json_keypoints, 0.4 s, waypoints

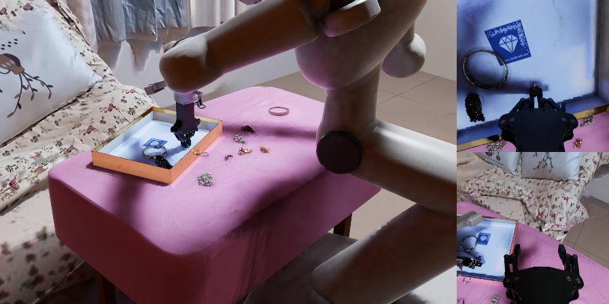R 466 -228 220, 81 11 -57, 15 -99 2, 69. L 445 -9 18, 7 -8 -99, -25 -96 6, 6. Camera -234 1141 704, 38 -79 -47, -90 -43 0
{"right": {"points": [368.5, -241.6, 289.2, 459.0, -183.7, 219.5, 472.7, -272.0, 221.3]}, "left": {"points": [437.2, 1.3, 137.0, 441.9, -21.1, 18.5, 448.4, 3.7, 16.8]}}

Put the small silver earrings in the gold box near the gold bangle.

{"left": {"points": [435.6, 1.2, 135.4, 440.0, -18.0, 16.6, 445.2, 1.3, 15.4]}}
